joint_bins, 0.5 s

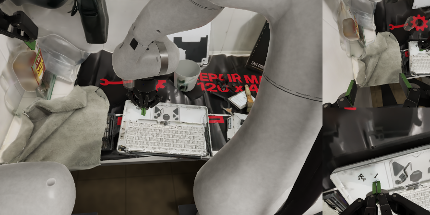R joints 8 17 13 -138 3 147 34, 417 -34 30, -17 4 -98, -26 -97 0, 3. L joints 4 -62 5 -162 1 125 10, 345 269 371, 43 -1 -90, -2 -100 0, 87. Camera -125 -5 694, 64 -11 -76, -10 -99 6

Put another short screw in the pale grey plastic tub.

127 120 129 127 130 121 127 0 128 128 128 128 128 128 128 254
